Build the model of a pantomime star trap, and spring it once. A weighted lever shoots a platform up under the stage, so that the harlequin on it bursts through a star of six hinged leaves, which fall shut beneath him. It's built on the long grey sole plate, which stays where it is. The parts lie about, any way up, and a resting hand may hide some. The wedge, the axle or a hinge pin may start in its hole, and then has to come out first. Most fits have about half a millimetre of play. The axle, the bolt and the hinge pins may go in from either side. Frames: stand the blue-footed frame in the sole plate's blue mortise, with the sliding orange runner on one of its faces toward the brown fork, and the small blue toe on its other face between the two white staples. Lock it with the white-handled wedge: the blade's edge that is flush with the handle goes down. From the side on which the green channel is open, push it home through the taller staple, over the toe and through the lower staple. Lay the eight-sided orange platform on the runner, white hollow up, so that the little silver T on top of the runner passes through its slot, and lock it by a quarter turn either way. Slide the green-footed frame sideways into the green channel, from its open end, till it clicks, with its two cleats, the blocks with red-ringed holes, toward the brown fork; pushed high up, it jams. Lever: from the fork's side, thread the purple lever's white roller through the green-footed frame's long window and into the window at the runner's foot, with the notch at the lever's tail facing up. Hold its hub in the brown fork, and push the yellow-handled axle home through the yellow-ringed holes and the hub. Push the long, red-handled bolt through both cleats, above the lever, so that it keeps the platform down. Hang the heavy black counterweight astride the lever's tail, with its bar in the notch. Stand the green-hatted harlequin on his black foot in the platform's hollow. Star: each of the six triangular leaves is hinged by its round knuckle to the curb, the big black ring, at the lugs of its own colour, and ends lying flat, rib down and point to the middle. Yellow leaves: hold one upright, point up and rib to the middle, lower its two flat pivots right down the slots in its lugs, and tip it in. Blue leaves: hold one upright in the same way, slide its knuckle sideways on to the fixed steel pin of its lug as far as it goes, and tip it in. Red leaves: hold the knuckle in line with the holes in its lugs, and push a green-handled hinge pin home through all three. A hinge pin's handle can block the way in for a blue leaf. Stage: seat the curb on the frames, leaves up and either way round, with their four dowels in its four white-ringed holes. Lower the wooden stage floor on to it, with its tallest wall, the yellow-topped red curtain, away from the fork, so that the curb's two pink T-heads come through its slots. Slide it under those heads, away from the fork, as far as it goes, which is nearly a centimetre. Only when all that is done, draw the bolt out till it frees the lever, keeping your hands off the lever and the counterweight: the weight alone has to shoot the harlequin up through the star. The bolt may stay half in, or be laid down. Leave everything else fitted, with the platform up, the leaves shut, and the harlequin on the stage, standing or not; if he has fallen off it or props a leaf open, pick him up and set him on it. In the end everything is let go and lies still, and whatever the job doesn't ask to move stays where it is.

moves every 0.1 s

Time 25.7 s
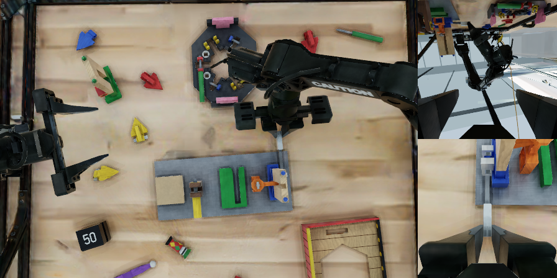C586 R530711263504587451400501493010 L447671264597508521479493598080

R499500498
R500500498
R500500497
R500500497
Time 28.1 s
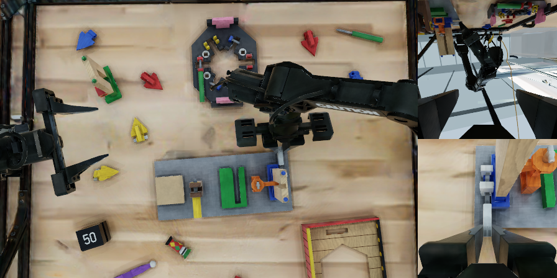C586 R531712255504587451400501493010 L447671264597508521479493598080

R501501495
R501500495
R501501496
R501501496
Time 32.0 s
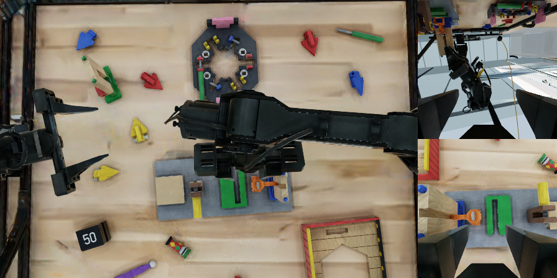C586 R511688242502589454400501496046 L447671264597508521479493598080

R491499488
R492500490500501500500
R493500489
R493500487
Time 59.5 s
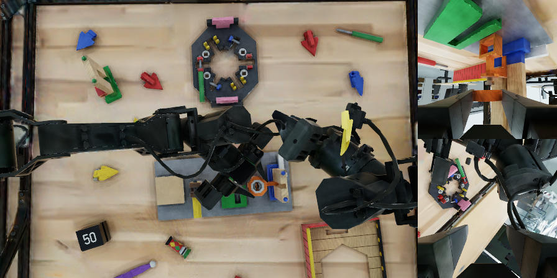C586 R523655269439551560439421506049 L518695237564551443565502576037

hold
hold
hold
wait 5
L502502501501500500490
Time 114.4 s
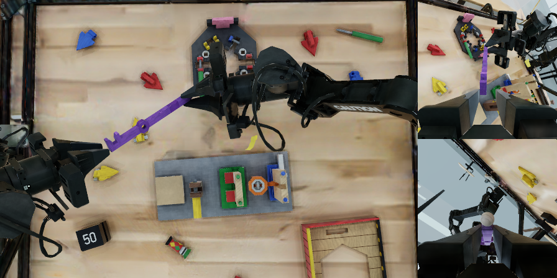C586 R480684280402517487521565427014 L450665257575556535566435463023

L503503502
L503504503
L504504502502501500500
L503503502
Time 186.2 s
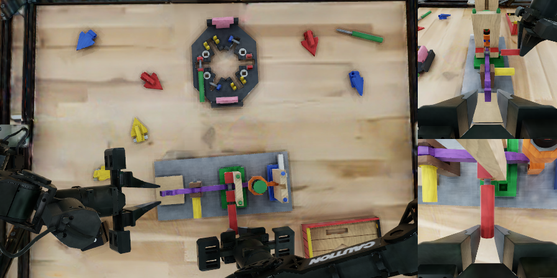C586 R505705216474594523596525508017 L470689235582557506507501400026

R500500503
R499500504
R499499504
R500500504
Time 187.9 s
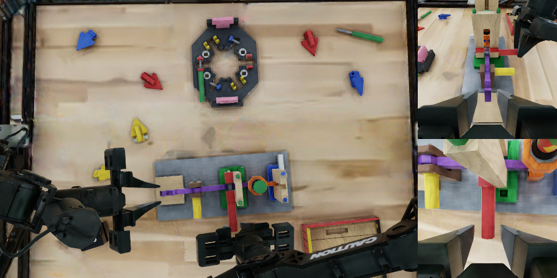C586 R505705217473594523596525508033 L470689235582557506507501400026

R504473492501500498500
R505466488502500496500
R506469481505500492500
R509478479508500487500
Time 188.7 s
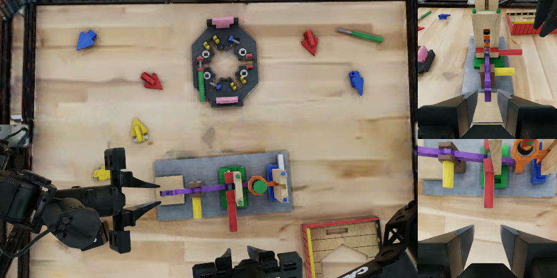C586 R507690209486594530599512510033 L470689235582557506507501400026

hold
hold
hold
L495493499
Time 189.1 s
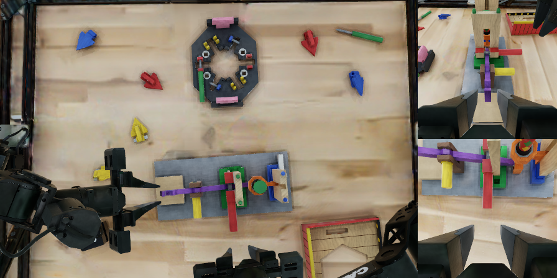C586 R508690209486594531599511510033 L470689235582557506507501400026

L491486499
L483479499496499501500
L477476500491498501500
L479485501485498501514
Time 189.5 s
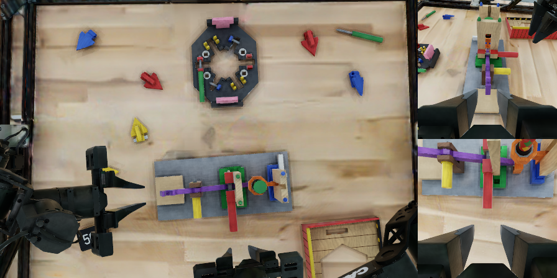C586 R508690209486594531599511510033 L463681235581558504509493401029

L485495501482498502514
L488504500481497504522
L488509499481497506515
L487514498481497508523
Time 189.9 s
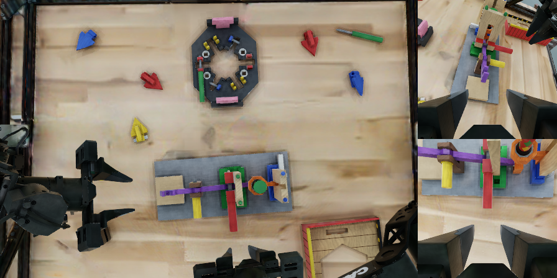C586 R508690209486594531599511510033 L458682235578562492515469406056

L488515497482497509515
L487515497483496510509
L487515497483496510500
L486515496483496511500
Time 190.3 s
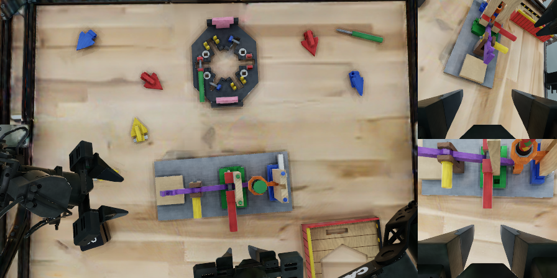C586 R508690209486594531599511510033 L453687234571568482525452416068

L486515496483496511500
L486513495484495511500
L486512496484495511500
L486510495484495511500
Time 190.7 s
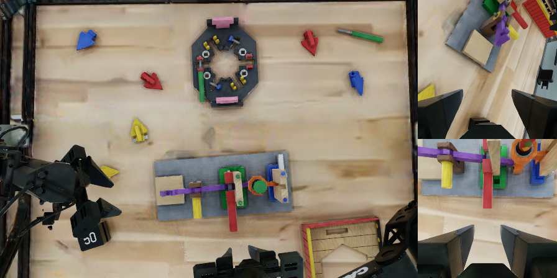C586 R508690209486594531599511510033 L447693232561573469541438433068

L486509495484494511500
L486508494484494511500
L487507494484494511500
L487507493484494511500
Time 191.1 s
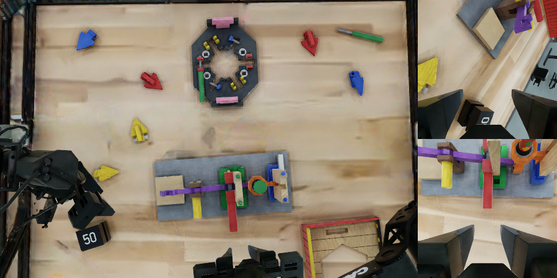C586 R508690209486594531599511510033 L442696230553574458556433452068

L487506493484494511500
L487505494484494511500
L487503494485494511500
L488503494485494512500
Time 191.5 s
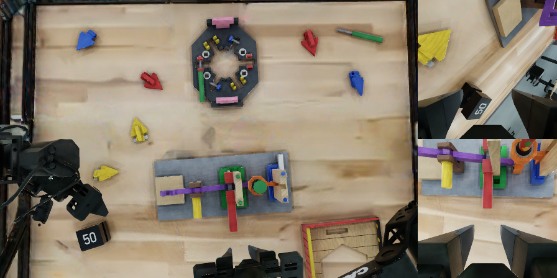C586 R508690209486594531599511510033 L437697228547572448568433469068

L489502494485493512500
L489502494485493513500
L489502494485493513500
L490502495485493513500
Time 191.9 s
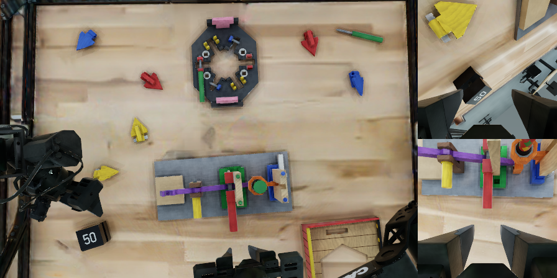C586 R508690209486594531599511510033 L432698225540567437582444492068

L491501495486494513500
L492501495486494513500
L493501495487493513500
L494502496487493514500
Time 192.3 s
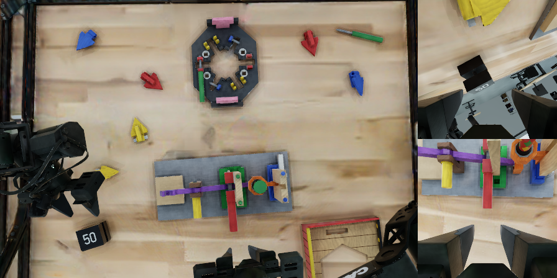C586 R508690209486594531599511510033 L429698223534561428591460510068

L494502497487494515500
L495503497488494516500
L497504497489494516500
L499506495489493515500
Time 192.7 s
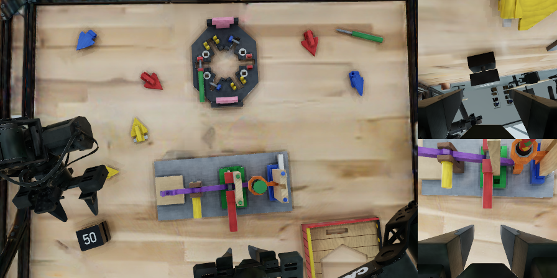C586 R508690209486594531599511510033 L427700222529556422596481522068

L501507493489493515500
L501507490492496510500
L502506490496498504500
L501505491
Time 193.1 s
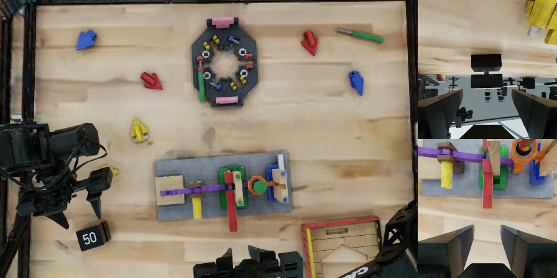C586 R508690209486594531599511510033 L428702219526552418596497529068

L502503493499500501500
L501503494
L501502495499500501500
L501502495
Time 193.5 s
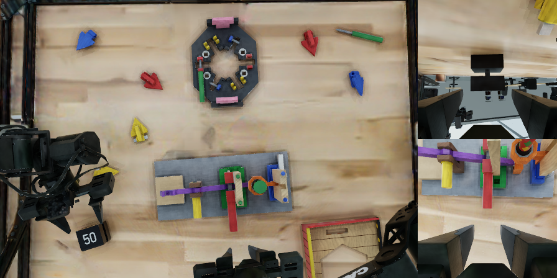C586 R508690209486594531599511510033 L429703216526551418596498529068

L501503495499499501500
L501502495
L500502497
hold
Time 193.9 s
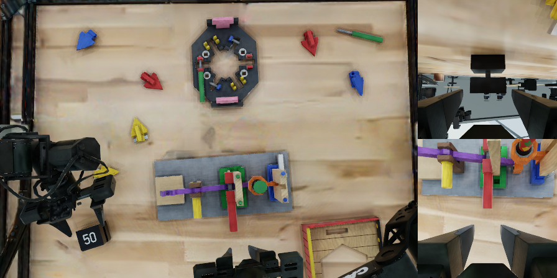C586 R508690209486594531599511510033 L429704215526550418595500530068

hold
hold
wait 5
L500501499
L501502497
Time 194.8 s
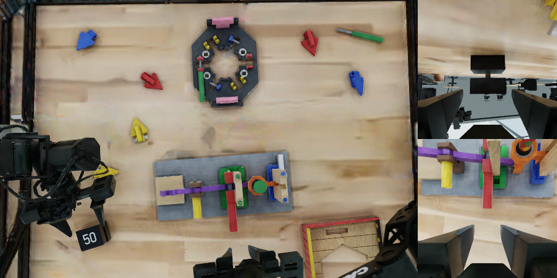C586 R508690209486594531599511510033 L429704214526550418595499530068

L501503496
L501502497
L500502497
L501503496
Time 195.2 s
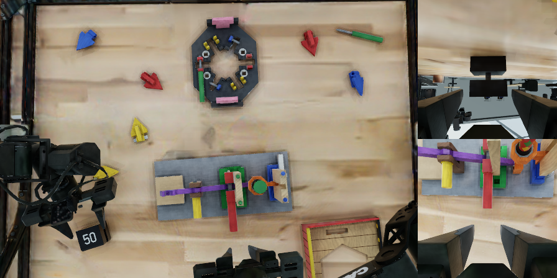C586 R508690209486594531599511510033 L429705213526550418595499530068

L502503495
L501502497
L500502497
L501503496
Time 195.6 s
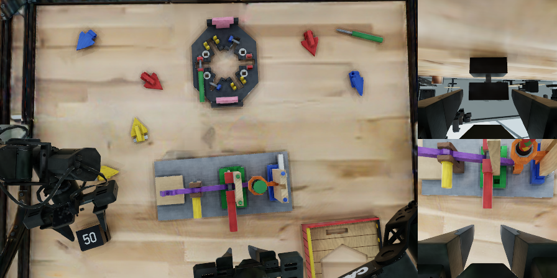C586 R508690209486594531599511510033 L430706212526551418595499530068

L502503496
L501502497
L501502497
L501502496
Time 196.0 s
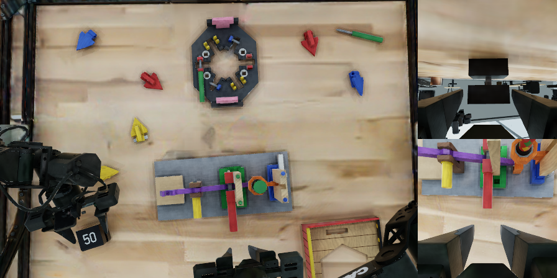C586 R508690209486594531599511510033 L430707210526551418595499530068

L501502496
L501502496
L501501498
hold
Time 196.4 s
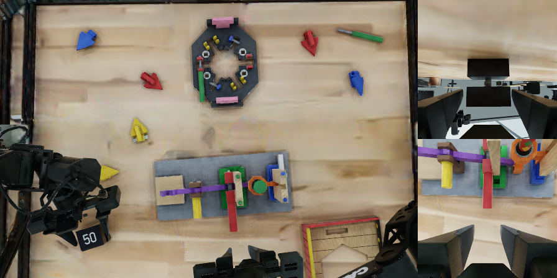C586 R508690209486594531599511510033 L431707209526551418595500530068

L500501500499500501460
L499501500499500500460
L500500500500500500460
L500500500500500500460
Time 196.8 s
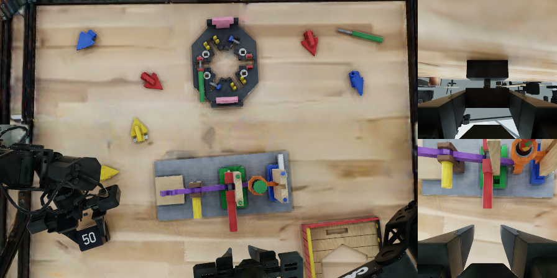C586 R508690209486594531599511510033 L431708209526551418595500530050

L501500500500500500460
L500500500500500500460
hold
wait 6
L501491500
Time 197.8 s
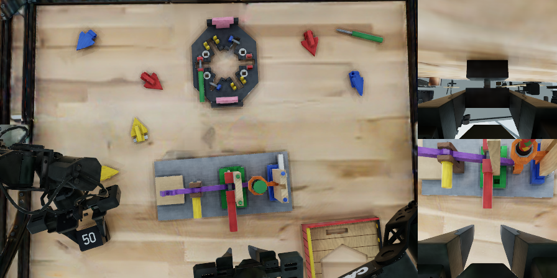C586 R508690209486594531599511510033 L431707209526551418595500531050

L502482500
L508473501499497504490
L510469501498494509490
L513473503497491513490
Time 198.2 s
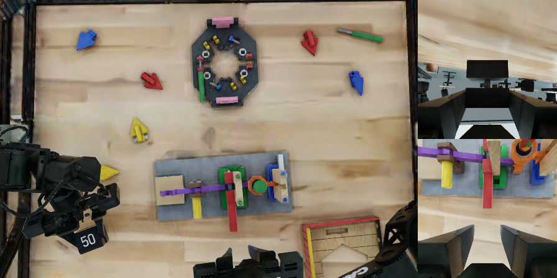C586 R508690209486594531599511510033 L432700210526553419594507534050

L513480503497489516490
L514485504498489516490
L514487504498489516490
L514489504497488516490
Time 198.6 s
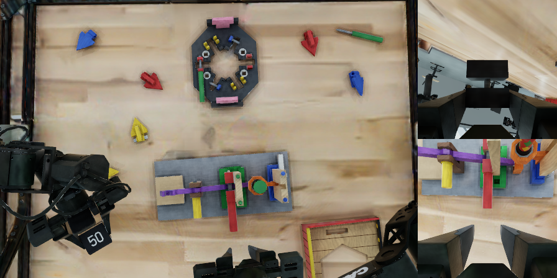C586 R508690209486594531599511510033 L438694212526557422581531549050

L514490504497488516490
L514491504498488515490
L513491504498488515490
L513491504497488516490
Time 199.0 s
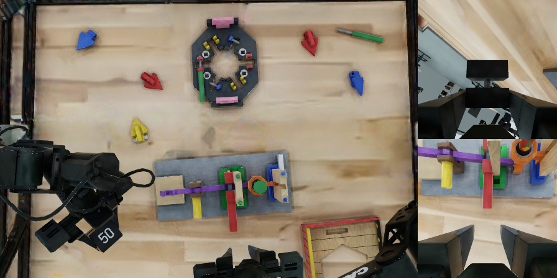C586 R508690209486594531599511510033 L443691214526561425563548561050

L514491505497488516490
L514492505498488515490
L514492505498488515490
L513492505498487515490
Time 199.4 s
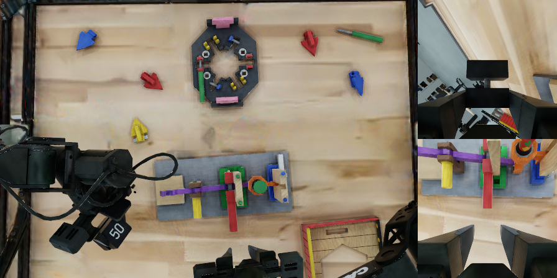C586 R508690209486594531599511510033 L448689216524565428540561569050

L513492505497487515490
L512492506498487515490
L512492506498487515490
L512492505498487514490
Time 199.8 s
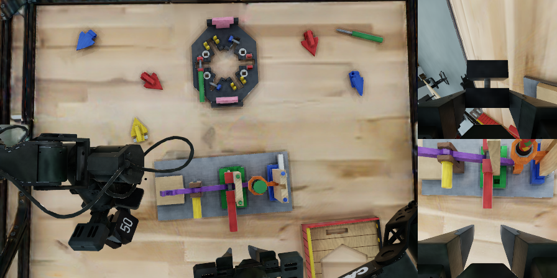C586 R508690209486594531599511510033 L452687218523569431516567572050

L512493506498487514490
L512493506498487514490
L512493506498486515490
L512493506498486514490
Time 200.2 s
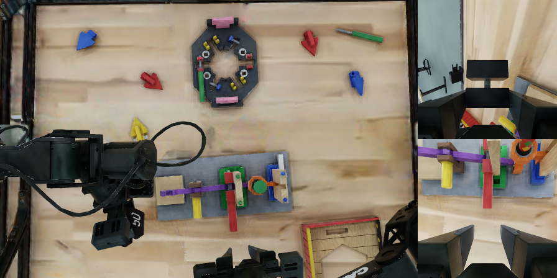C586 R508690209486594531599511510033 L457685221521572434484569571050

L511493506498486514490
L511493507498487514490
L511493507498486514490
L510493507498486514490
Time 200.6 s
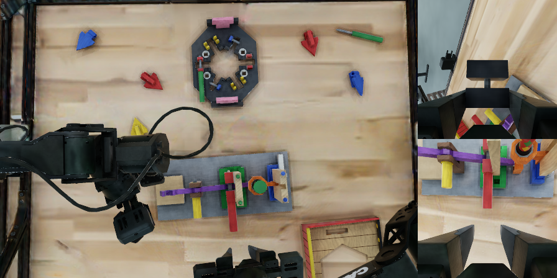C586 R508690209486594531599511510033 L461683223519575437461565565050

L510493507499486513490
L510493507499486513490
L509494507499485514490
L509494507499485514490
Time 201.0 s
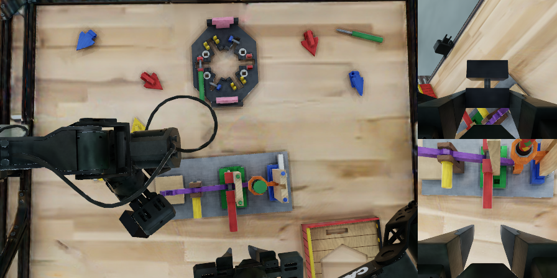C586 R508690209486594531599511510033 L465681227515579440434553553050

L509494507499485513490
L508494507499485513490
L508494507499485513490
L508494508500485513490
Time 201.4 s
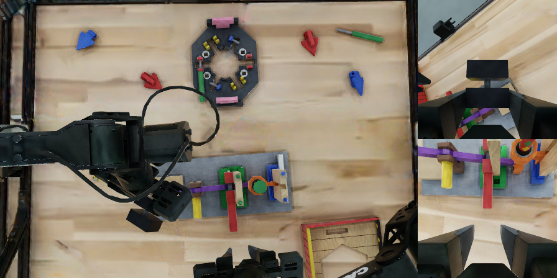C586 R508690209486594531599511510033 L468680230512581443416539537050

L508494507500485513490
L508494508500485513490
L507494508499485512490
L506495508500484512490
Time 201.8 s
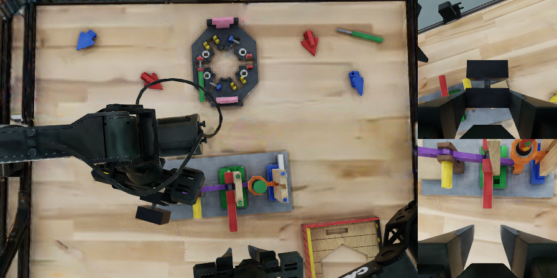C586 R508690209486594531599511510033 L470679233509583445405524521050

L506496508500484513490
L506499508500485513490
L506501508500485512490
L504506505501490508490
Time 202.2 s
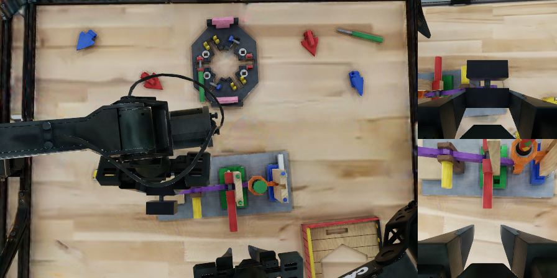C586 R508690209486594531599511510033 L473680236505586448400504498050

L503507502500495503490
L501507500500498501490
L501505500
L501503500500499500490
